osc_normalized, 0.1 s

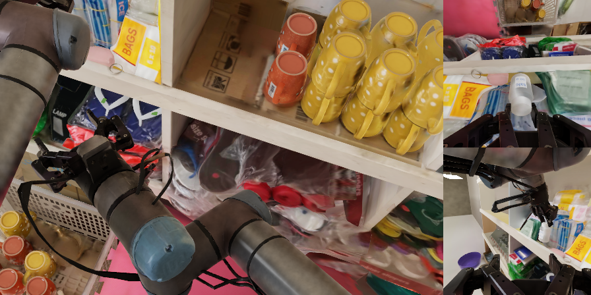R 409 210 147, 74 62 -28, 64 -77 0, 87. L 676 276 141, 45 -16 -88, 34 94 0, 37. Camera 8 -2 854, 48 -6 -88, 3 -100 8

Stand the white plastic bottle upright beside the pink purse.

[0.000, 0.000, 0.000, 0.000, 0.000, 0.000, -1.00, 0.000, 0.000, 0.000, 0.000, 0.000, 0.000, 1.00]
